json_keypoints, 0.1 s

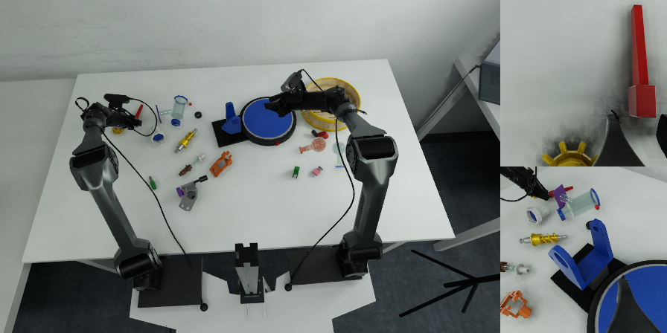R 491 -99 161, 38 81 -45, 83 -51 -22, 31. L 548 428 17, 47 -11 -87, -21 -98 1, 31. Camera -144 -4 924, 46 -1 -89, -6 -100 -1
{"right": {"points": [445.4, -196.0, 214.7, 469.1, -85.7, 166.4, 511.9, -111.7, 155.2]}, "left": {"points": [491.3, 442.1, 121.5, 542.7, 403.5, 17.0, 553.6, 453.3, 16.4]}}

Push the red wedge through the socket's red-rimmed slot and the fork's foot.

{"right": {"points": [445.3, -196.0, 214.4, 468.6, -85.5, 166.2, 512.2, -111.9, 154.9]}, "left": {"points": [497.5, 438.1, 119.6, 550.0, 400.0, 15.6, 561.3, 448.7, 15.5]}}
